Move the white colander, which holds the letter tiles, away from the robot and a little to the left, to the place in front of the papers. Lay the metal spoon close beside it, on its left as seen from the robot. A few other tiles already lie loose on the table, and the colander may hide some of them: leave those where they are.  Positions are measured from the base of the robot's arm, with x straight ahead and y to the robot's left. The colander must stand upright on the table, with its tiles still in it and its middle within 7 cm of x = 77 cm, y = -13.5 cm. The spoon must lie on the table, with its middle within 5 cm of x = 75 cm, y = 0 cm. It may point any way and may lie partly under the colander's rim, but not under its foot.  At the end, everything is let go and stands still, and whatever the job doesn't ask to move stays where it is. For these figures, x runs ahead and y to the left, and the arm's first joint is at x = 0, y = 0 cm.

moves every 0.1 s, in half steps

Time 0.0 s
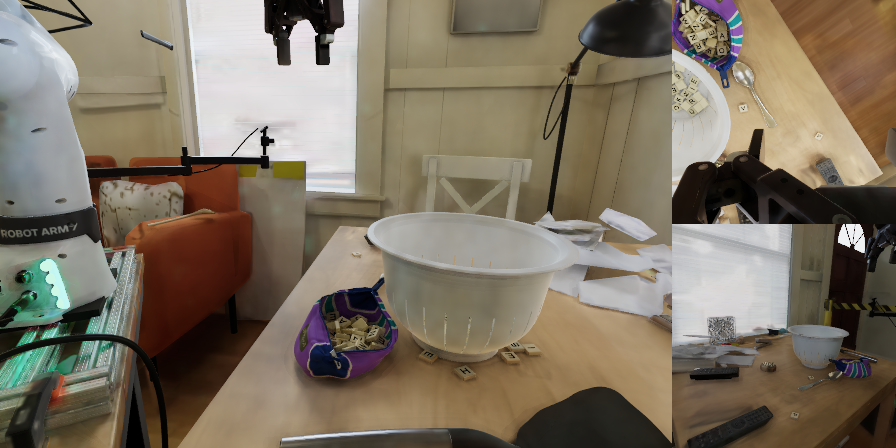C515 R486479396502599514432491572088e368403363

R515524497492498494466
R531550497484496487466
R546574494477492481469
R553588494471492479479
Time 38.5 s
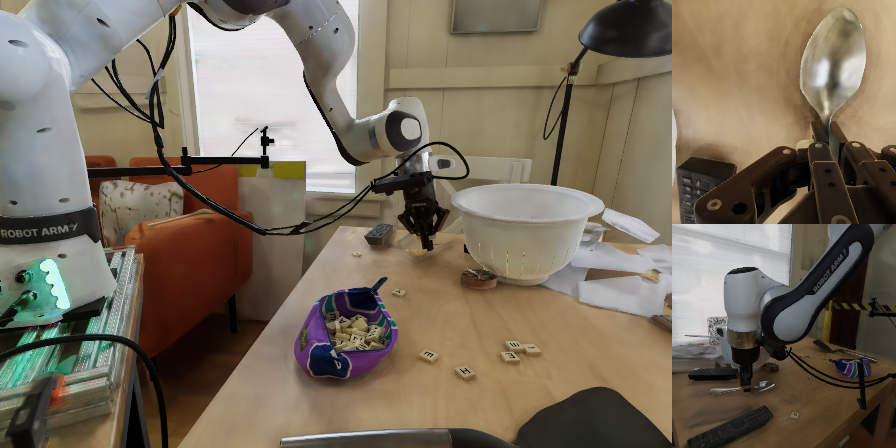C515 R556571460519597483427525564008e458445416

R512502494492502494492
R512498494492502494492
R511496493492502494492
R509496492492502494492
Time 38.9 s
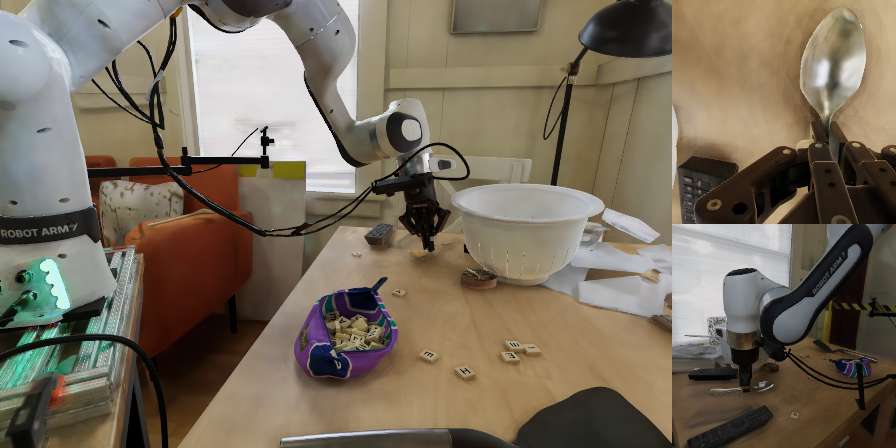C515 R557571460520596483428527564008e458445416

R505498494494500495492
R503498497
R500500497
hold
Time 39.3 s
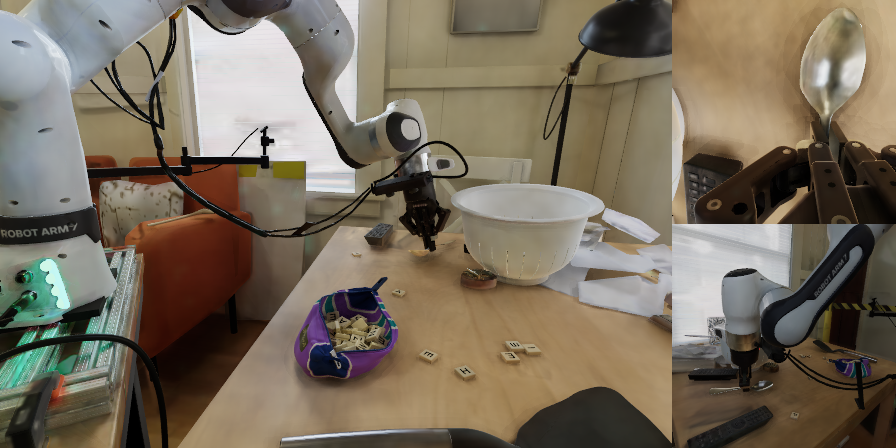C515 R557571459522596481428530563008e458446417

hold
hold
hold
hold
hold
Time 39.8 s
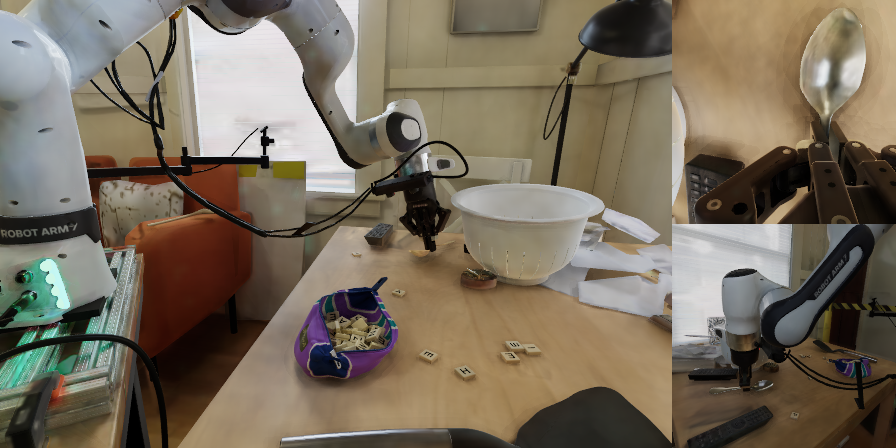C515 R557571459522595480428530563008e458446417

R498500499502500501514
R498500499502500501514
R498500499502500501514
R498500499502500501505
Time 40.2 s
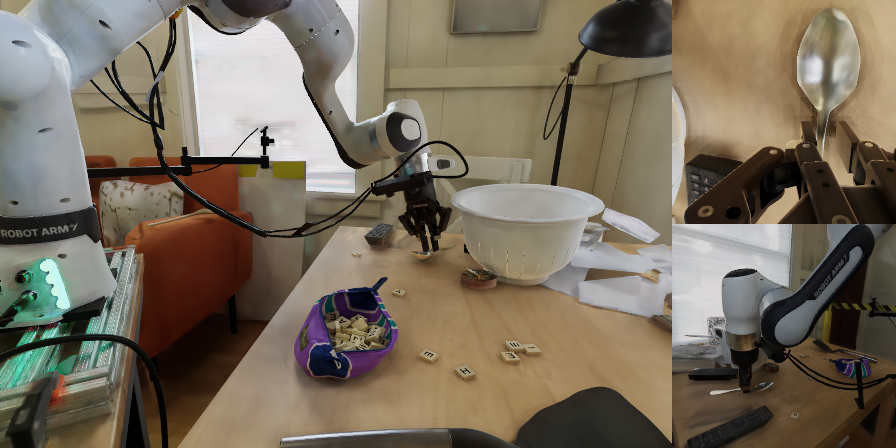C515 R557571459522595480428530563022e458446417

hold
hold
hold
hold
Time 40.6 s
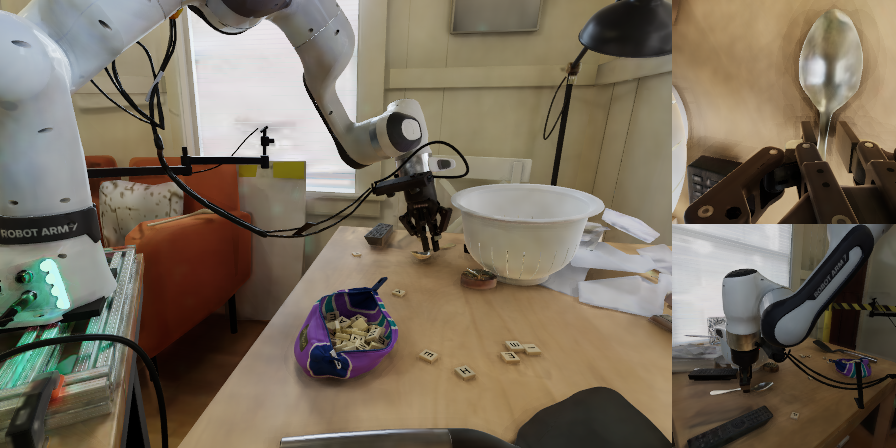C515 R557571459522595480429530563022e458446417

R497500503
R497500503
hold
R492474507
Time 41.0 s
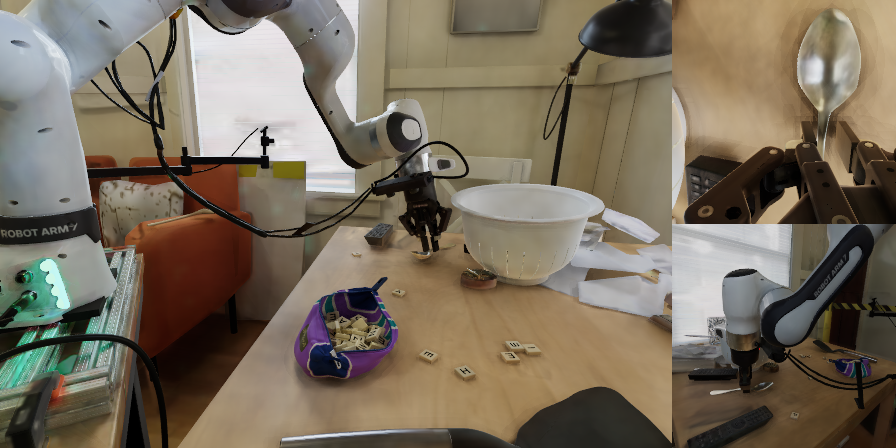C515 R557571459522596481428529563022e458445417

R487448510
R470412515
R453382514
R428370506497500503540
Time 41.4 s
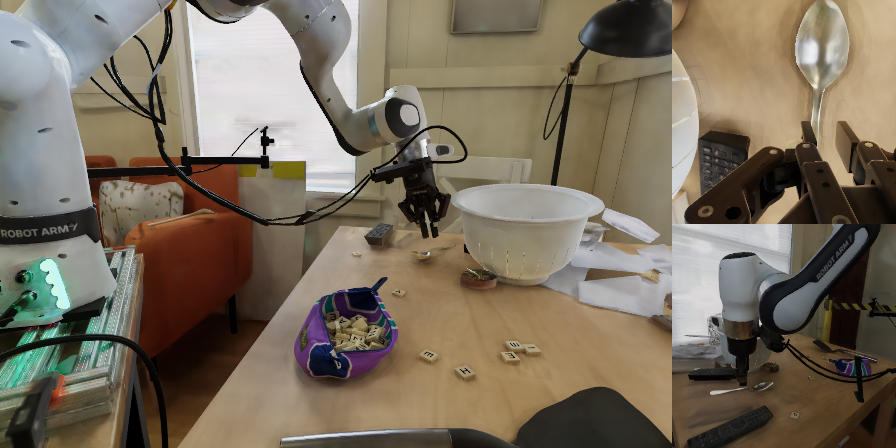C515 R557560462523596482428529563024e455440416

R407368497497500503540
R404388489497502503540
R407410484497504503536
R428444481497504503527
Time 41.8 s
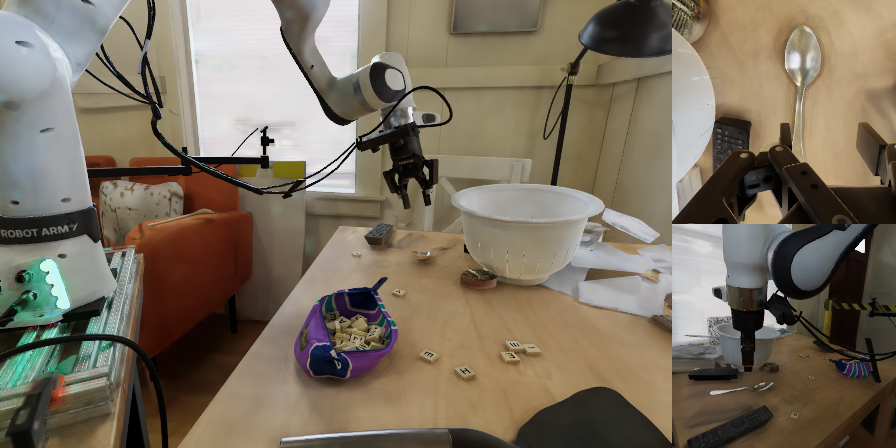C515 R547544464524595481427530562057e447427413

R450472483499506504518
R466492485500506503509
R476500488500506503500
R481500492
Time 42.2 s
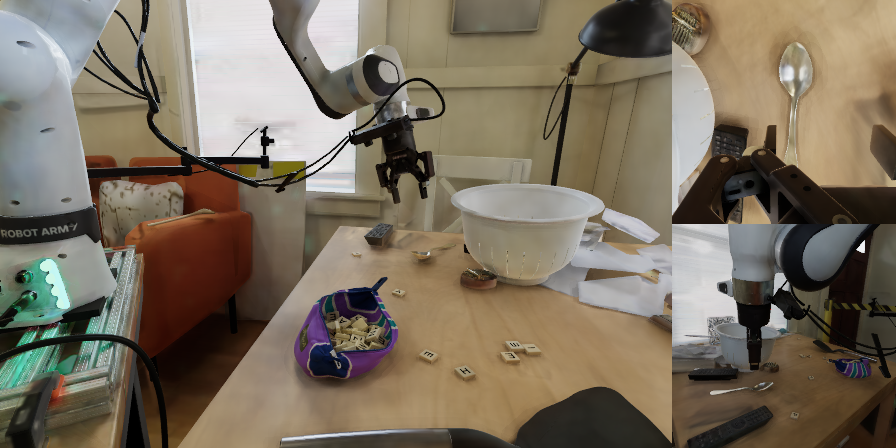C515 R544542462522596481427530562071e444424412

R485496493
R488494496
R493492497
R496494499
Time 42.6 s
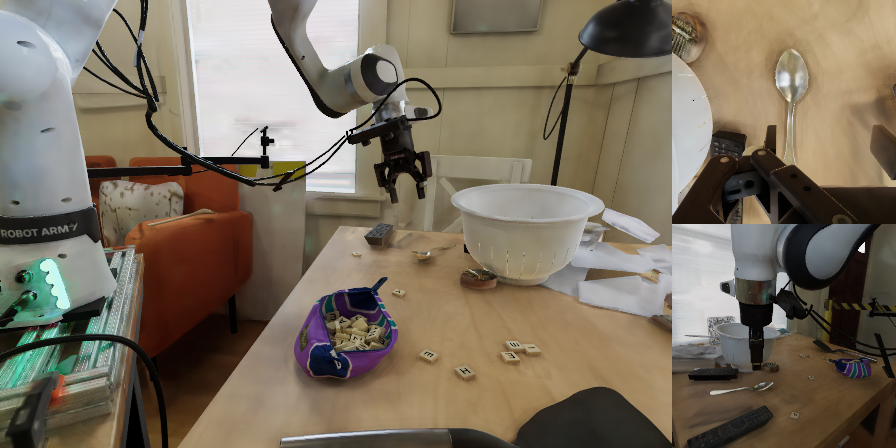C515 R542542462521596481428529563071e444423412

hold
hold
hold
hold
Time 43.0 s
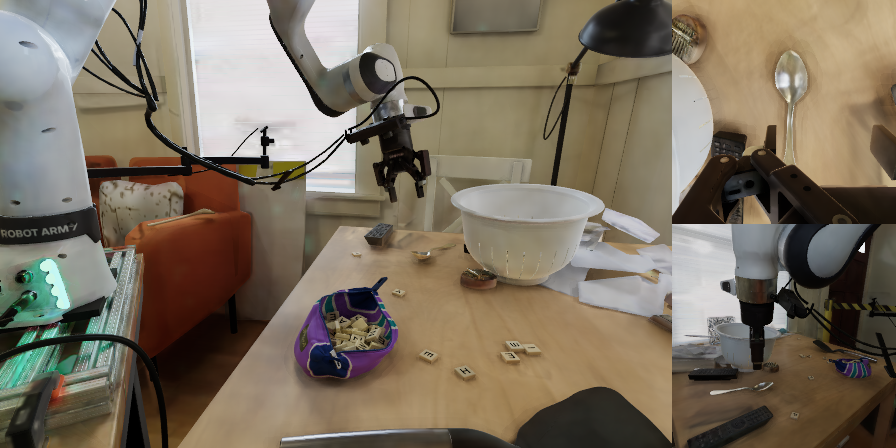C515 R542542462522596481429529564071e443422412

hold
hold
hold
hold
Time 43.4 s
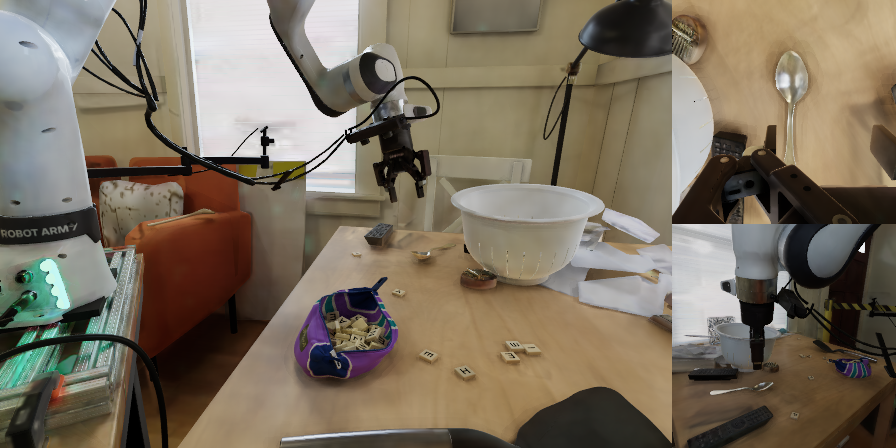C515 R542542462522596481429529564071e443422412

hold
hold
hold
hold
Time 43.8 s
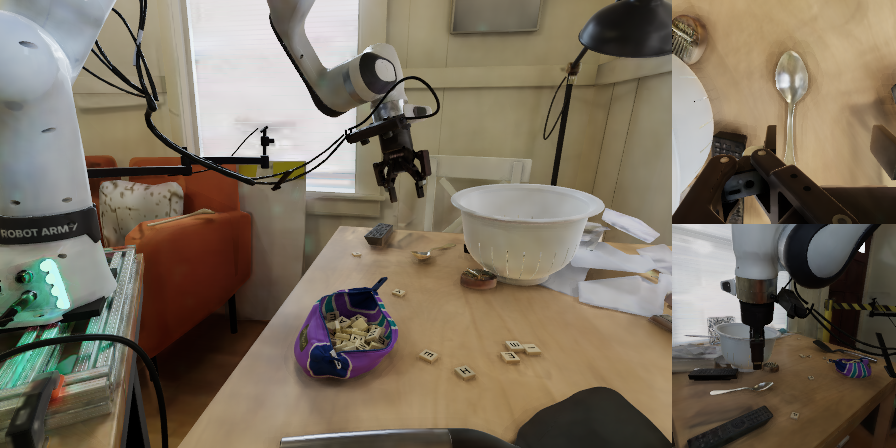C515 R542542462522596481429529564071e443422412

hold
hold
hold
hold
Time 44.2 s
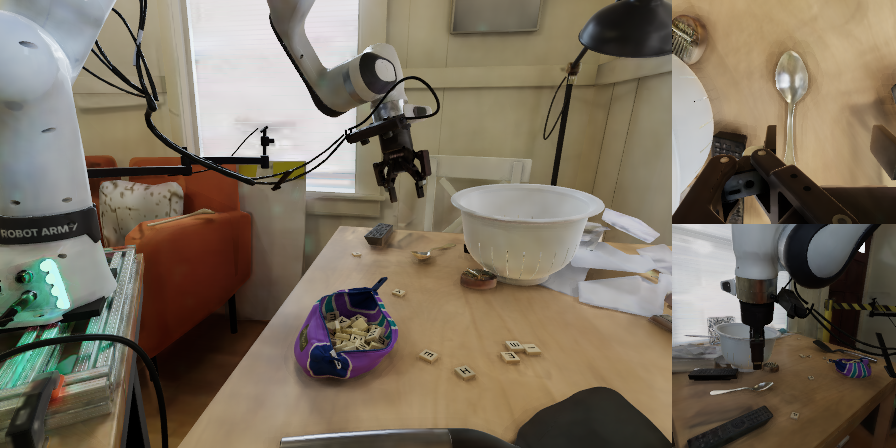C515 R542542462522596481429529564071e443422412

done
